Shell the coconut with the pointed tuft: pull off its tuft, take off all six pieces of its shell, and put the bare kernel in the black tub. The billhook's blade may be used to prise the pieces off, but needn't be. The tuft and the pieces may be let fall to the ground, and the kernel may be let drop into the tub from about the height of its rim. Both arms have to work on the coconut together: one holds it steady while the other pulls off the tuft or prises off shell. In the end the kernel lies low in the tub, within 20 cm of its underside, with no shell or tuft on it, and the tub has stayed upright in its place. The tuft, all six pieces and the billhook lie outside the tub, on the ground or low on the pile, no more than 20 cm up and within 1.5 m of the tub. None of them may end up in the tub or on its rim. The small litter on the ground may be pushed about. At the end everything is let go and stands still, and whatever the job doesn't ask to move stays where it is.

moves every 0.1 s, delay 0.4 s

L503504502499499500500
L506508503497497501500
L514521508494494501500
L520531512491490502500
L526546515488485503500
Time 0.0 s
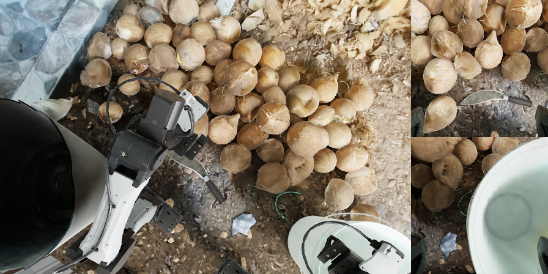C581 R584670206527591532577499437098 L489670283525591533578501438098

L529555516486482504500
L528563516485479505500
L527566516485477506500
L526568515487476507500
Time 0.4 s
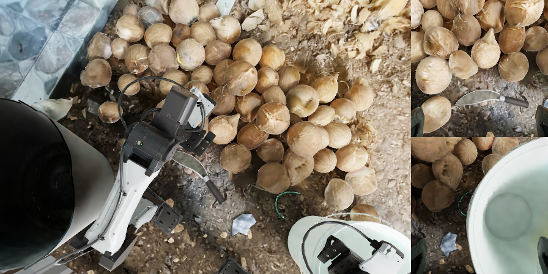C581 R584670206527591532577499437098 L495679286522594527581498441098

L525569514488476507500
L522571512489477508500
L520571512490478508500
L517572510492479508500
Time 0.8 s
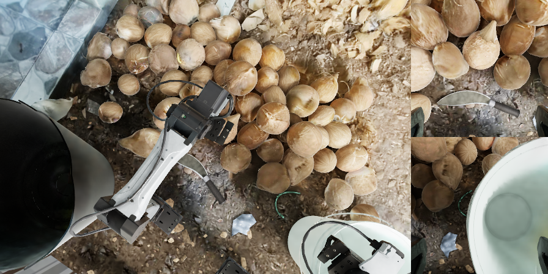C581 R584670206527591532577499437098 L506701291512598514590495456098

L516572509493481508500
L511567507495484508500
L507561506496486507500
L503542505499490504500
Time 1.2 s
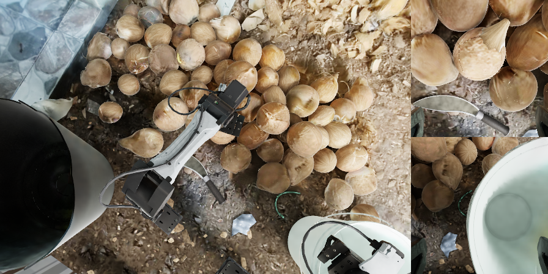C581 R584670206527591532577499437098 L513722295504600504596497473098

L501528503500493503500
L499514501501495502500
L499508500501497502500
L499506499
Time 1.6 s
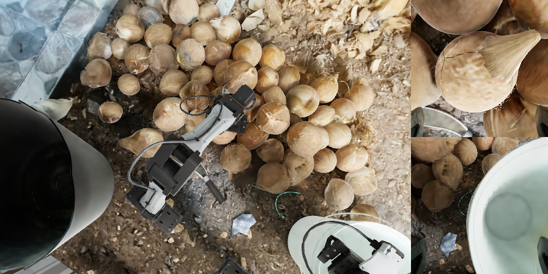C581 R584670206527591532577499437098 L517747297496600497599503487098

L499505500
L499505500
L499505500
L499505500
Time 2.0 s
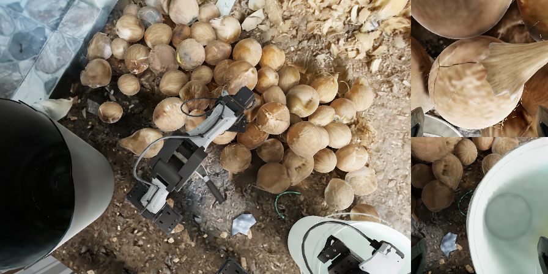C581 R584670206527591532577499437098 L518749297496600497599504489098

L499503499
hold
hold
hold
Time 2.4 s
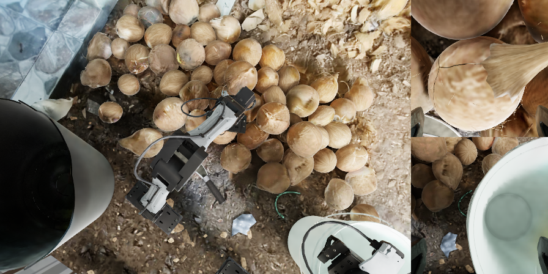C581 R584670206527591532577499437098 L517750297495600497599505490098

hold
L500503500499500500500
L499507499498501500500
L498511499497502501500
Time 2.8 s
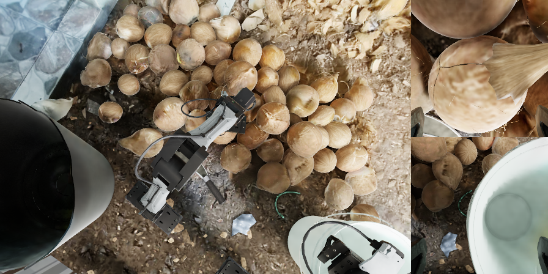C581 R584670206527591532577499437098 L517750297494600497599506491098

L498512498497502501500
L499511499498502500500
L500508500
L499505499
L499503498
L499502499
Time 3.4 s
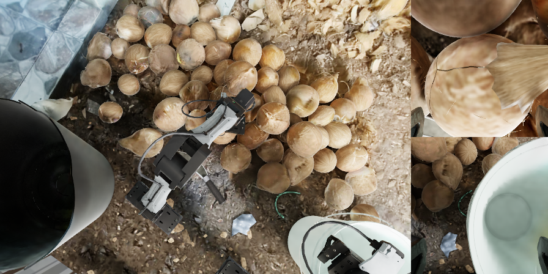C581 R584670206527591532577499437098 L517754297493600496599507491098

hold
hold
hold
hold
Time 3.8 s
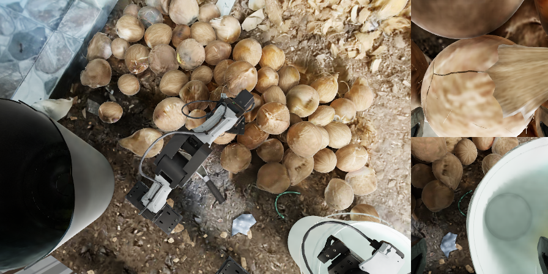C581 R584670206527591532577499437098 L516755296493600496599507491098

hold
L501501499499501499487
L501501500499500500487
L500501500499500500485
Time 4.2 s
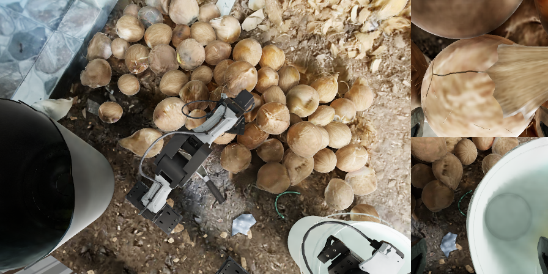C581 R584670206527591532577499437098 L516755296493600495599507489098

L500500500500500500487
L500500500500500500478
L500500500499500500479
L500500500499500500479
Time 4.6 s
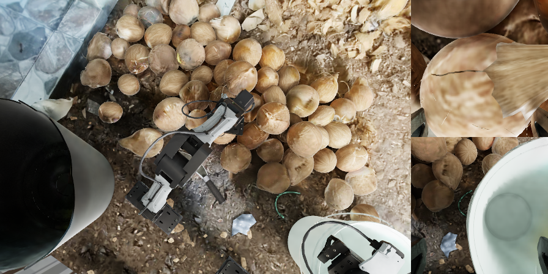C581 R584670206527591532577499437098 L517755296493600495599507489089

hold
hold
hold
R500501501500499500462 L500499500
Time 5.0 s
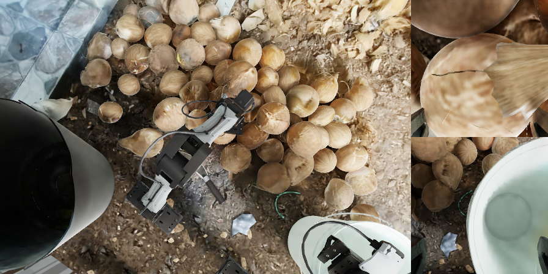C581 R584670206527591532577499437098 L517755296493600495599507489089

R499501503500498500462 L500497501
R498503506499494500482 L501496501
R497504510499491500500 L501495501
R495507515498486500500 L501495501501500500460
R493508518498482499500 L501495501501500500460
R491509522499478499500 L500492501501500500460
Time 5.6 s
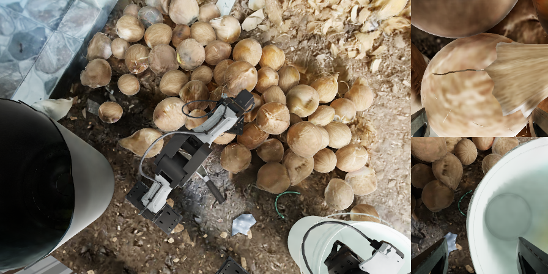C581 R584670206527591532578499437061 L517755296493600495599506488086

R490510524499476499500 L500490502501500500460
R487511527499473499500 L500484502
R486512529499471499500 L500478502
R483513530499469498500 L501470504502499499460
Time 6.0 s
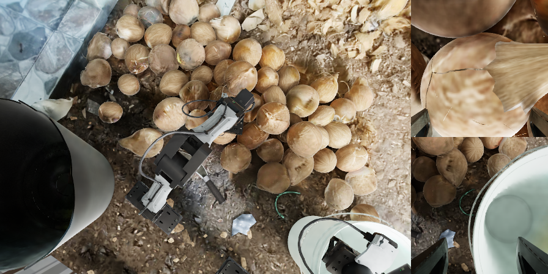C581 R582673209523592532585497448061 L517754296493600494599506488083

R482514530500467498500 L505462508504499498460
R479515530500466498500 L508452509506502495460
R478515531501465498500 L510446507506504493490
R475516531502463498500 L511439501506509490490
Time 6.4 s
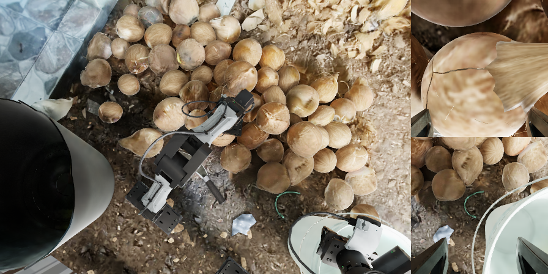C581 R579676215516592535595496468061 L516754294491599490599507487081

R474516531502463498500 L514430497506513487490
R471516530503462498500 L517426492506518483490
R470516529504462498500 L520428489505522480490
R469516527504462499500 L522431482504526478490
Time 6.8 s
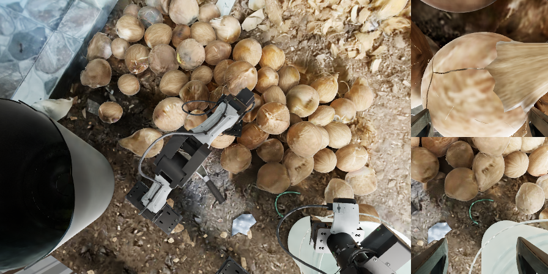C581 R573682224505593537600493505061 L515749291489598485598508483081

R468515526505463499500 L522435476503529477490
R468515525506464499500 L522440470503532475490
R467515523507464499500 L520445466502533474490
R467514520507466500500 L518452461502534474490
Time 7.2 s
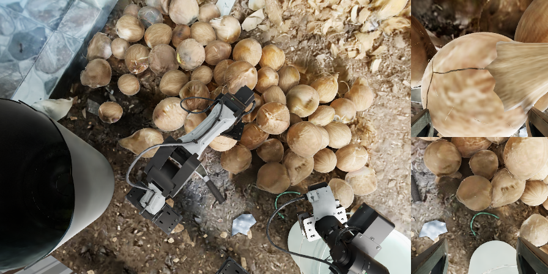C581 R566687231492592538591491540061 L516735286497599484594497466081

R467514518507467500500 L517458459502534473490
R468513517507469501500 L518465458502533472490
R469512515507471501500 L519469460503532471490
R471512514507473501500 L520471463504530470490
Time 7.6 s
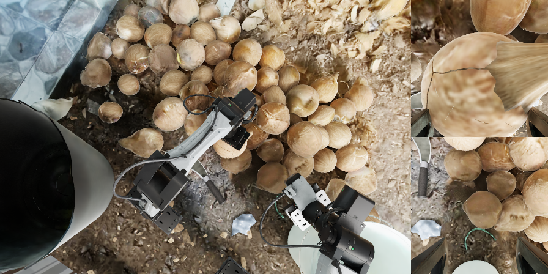C581 R559692237483591537575488565061 L520726279509598482580482443081

R472511512507475501500 L519472463504529471490
R475509510506478502500 L518472466504526472490
R477508508505481502500 L518472469503524473490
R481506507505484502500 L517471473503519475490
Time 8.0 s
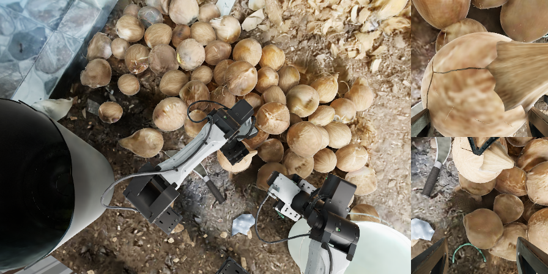C581 R551696241473590535554484583061 L522724268520595476554469422081

R483505506505487502500 L516471477503516477490
R487504504503491503500 L514470482502511481490
R490503503502494503500 L513469487501507484490
R492502503501495503500 L512470491501504486490
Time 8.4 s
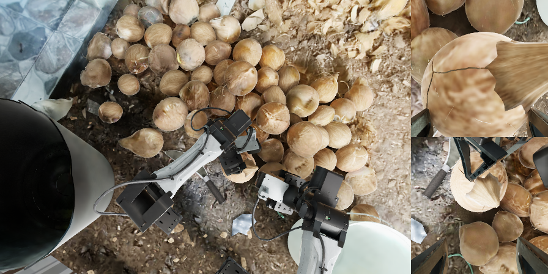C581 R545699244466588533535480592061 L525725259530591471525463410081

R493501502501496503500 L512470492501503487490
R493501502501497502500 L511470492501502487490
R493500502501497502500 L512470492501502487490
R494500502501498502500 L510473492500502488490
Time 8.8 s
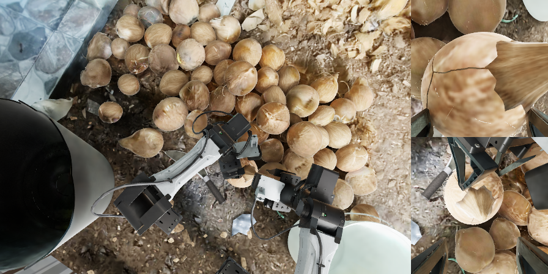C581 R544700244464587532530478593061 L526724256532590469516463409081

R496500501 L507481494499501492490
R498501501 L504490496499501495490
L503496499
L501498500
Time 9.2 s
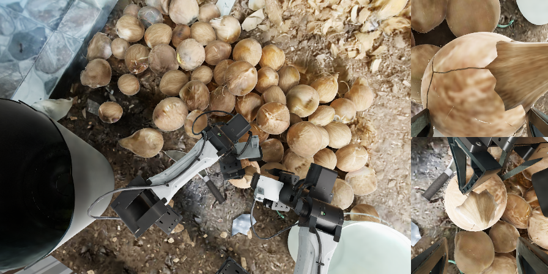C581 R542700245462587532528478593061 L527721256537588470513464408081

hold
hold
hold
hold
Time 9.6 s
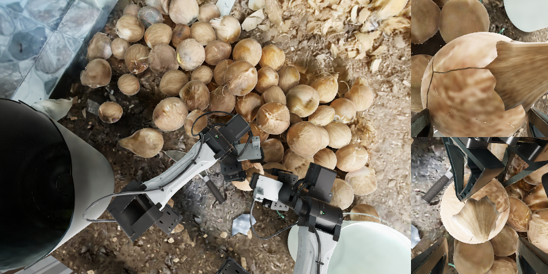C581 R542700245461586532528477593061 L529717254541586469510462408081

hold
R499503502
R497506505
R496509506
R496511506
R496510504
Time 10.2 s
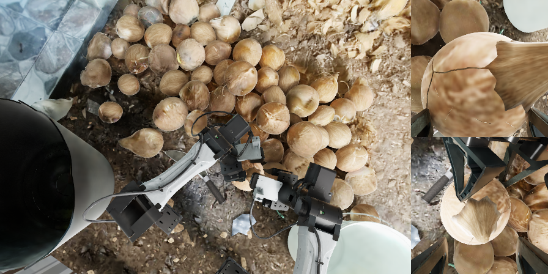C581 R542700245461586533527477593061 L529717254542585469510462408081

R497509503
R499505501498502500484
R500503500498503500484
R501501500499503500475
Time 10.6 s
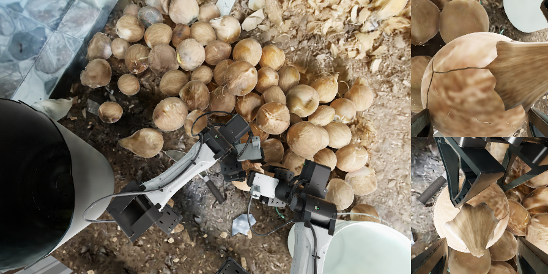C581 R540703247460586533525476594061 L529717254542585469510462408081

R501501500499502500482
R502500499499502500464
R502499500499502500472
R502498502500502499484
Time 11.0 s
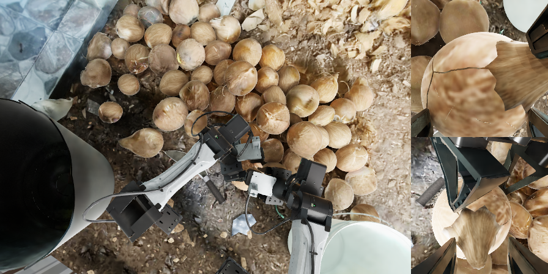C581 R539705248460586532526477594041 L529717254542585469510462408081

R502498502500502499484
R502498501500502499484
R502498501
R502498501
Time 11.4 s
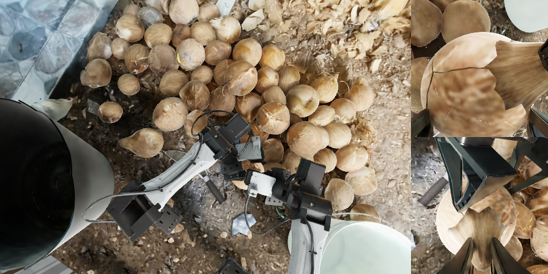C581 R539705247460586531526478594017 L529717255542586470509464407081

R502498501
R502498501
R502498501
R502498501
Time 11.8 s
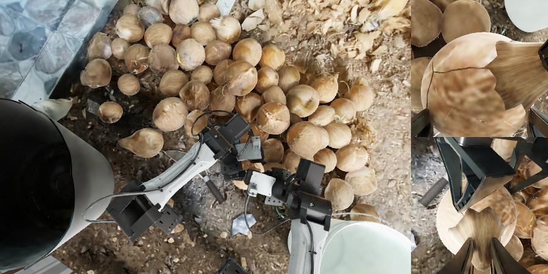C581 R539705247460586531527478594017 L529717255542586471509464407081

R502498501
R502498501
R502498501
R502498501
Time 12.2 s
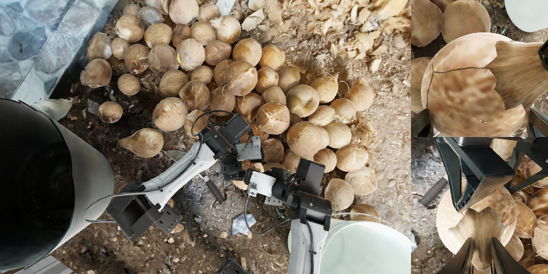C581 R539705247460586531527479594017 L529717255542586471509464407081

R503496501 L501499499500501500490
R503495500 L501500499501504499490
R504493499 L501499500505510496490
R505490498 L501499500509516494490
R505488498 L501500500512523492490
R506486499503498499490 L500500501516528491490
R508485500504498499490 L500501502519531490490
R509484501505498498490 L500502503522535489490
R513480501506498498490 L498503504525539488490
R518476501507498498490 L497504505526541487490
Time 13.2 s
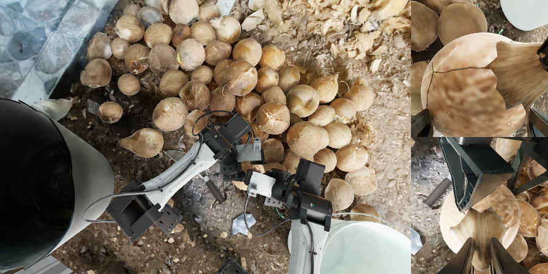C581 R538705246460587529529482594017 L530717254543585470502465406081

R524471500509498499490 L496505505526539487490
R530468500510498499490 L493507506526537488490
R524475494507496503490 L494505509521527488490
R513481491505494506490 L496500513519519488490
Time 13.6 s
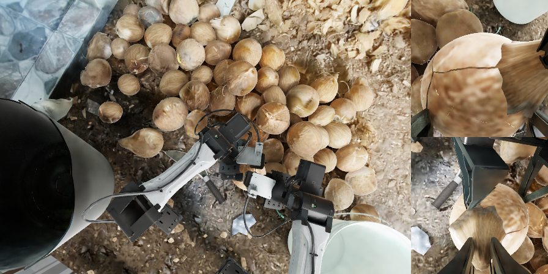C581 R537702243457587525530487594016 L531715255546584471481477405081

R510488495505494509490 L496498515516512489490
R507494498505494511490 L496495518514507489490
R503500501505495513540 L496495518512503490490
R501503502505495514540 L496496517511502491490
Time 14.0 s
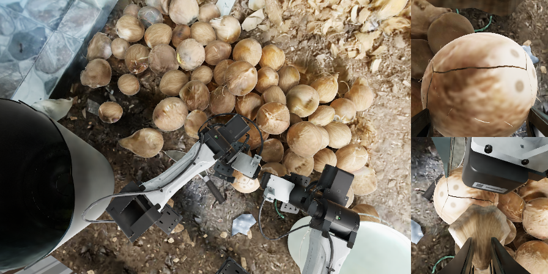C581 R548693244462586534534478592016 L528717254544585471455493411081

R497507504505495514540 L496496517510501491490
R494511506505496515540 L496496517509500491490
R484522511504496515537 L496496517509500491490
R476533515504496515517 L496495516509500492490
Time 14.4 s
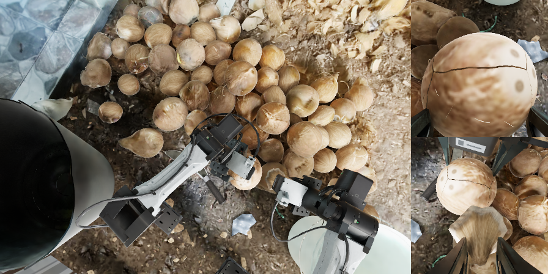C581 R553691244456582537536478591054 L527716257552582476453504412081

R467543517501497516500 L497495516509500492490
R458545517498497516500 L498495516509500492490
R456541514496498516500 L498496515509501493490
R459537511495499515500 L499497513509501495490
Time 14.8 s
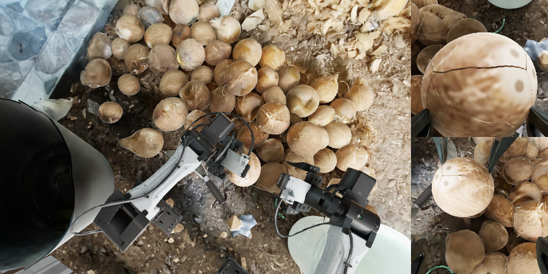C581 R554696249451576543537473589097 L525716259558579480457509410081

R470525502494499513500 L500497512509502496490
R479516495494499511500 L501497511509502497490
R486510493496498509500 L501497511508502497490
R487509493497497508500 L501497511508502497490
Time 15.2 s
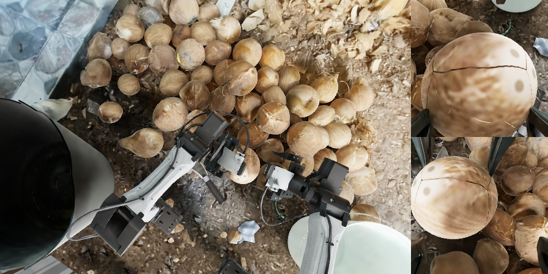C581 R544708257446571546538472588097 L524715261562576483460512409081

R487508492497496508500 L501498512508502497490
R487508492498496507500 L500498509507502498490
R490507494498496506500 L499499506505502499490
R492505495499497504500 L500499504504501500490
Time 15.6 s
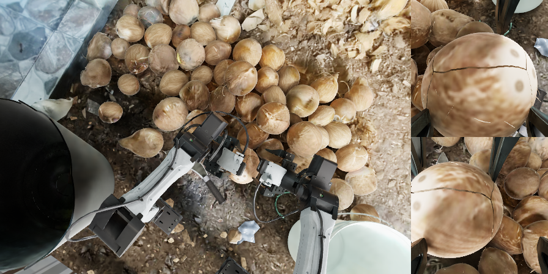C581 R542710258445570545541476588097 L525715261563576484460514409081

R496502498 L500500503
R498500499 L500500503
hold
hold
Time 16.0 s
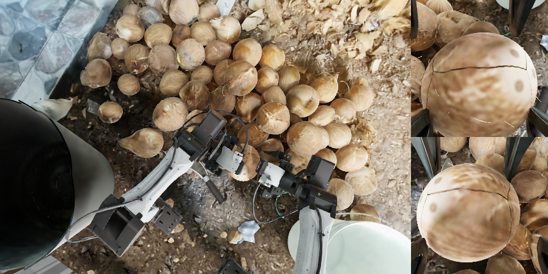C581 R539711256440568542541481589097 L525715263564575486459519411081

hold
hold
hold
R498504499499500501500
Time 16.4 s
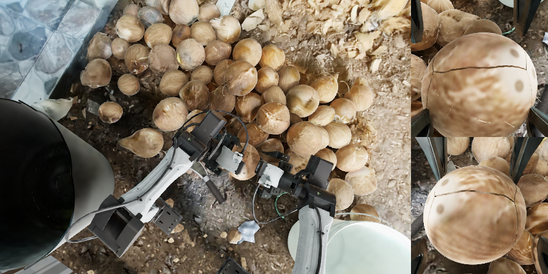C581 R538711256439567542539480590097 L525715264564576487459520411081

R496507499499500502500
R494510498498501503500
R493511499498501504500
R494508501499501503500
R495506503499501503500
R497503503
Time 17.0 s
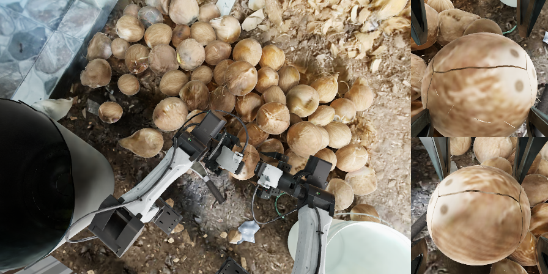C581 R537713255438567540539482590097 L524715264564576487459520411081

R498502502
R499501501
R499502501
R499502501
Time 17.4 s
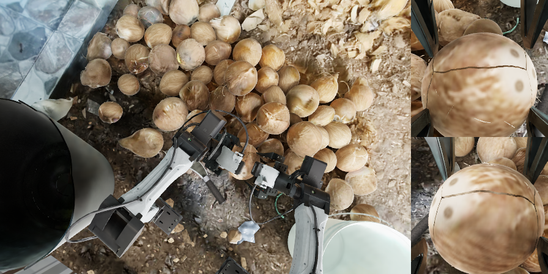C581 R535715255436566540538482591097 L524715264564576488459520411081

R499502501
hold
hold
R500501500499501500488
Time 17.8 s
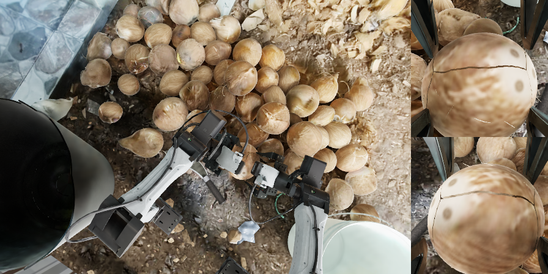C581 R535715255436566540539482590097 L524715264564576488459520411081

R500501500499501500488
R499501499499500500484
R499501498499500500488
R499501498499500500481
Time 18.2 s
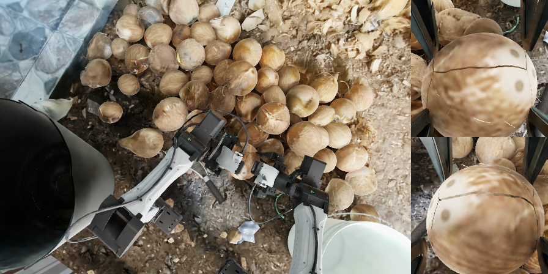C581 R535715256436565541540483590093 L524715264564576488459520411081

R499501498499499500483
R499501498499499500484
R499501499499499500484
hold
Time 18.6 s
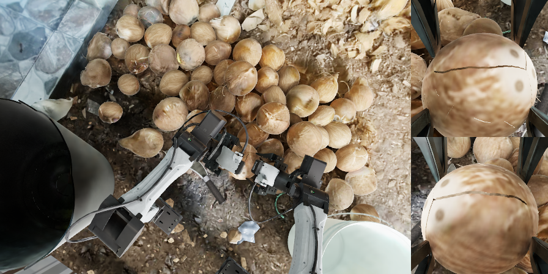C581 R536715256436565542541482590084 L524715264564576488459520411081

R499500499500499500486 L501498500
R499500500500500500486 L501499500
R500500500500500500486 L502498500
L501498500
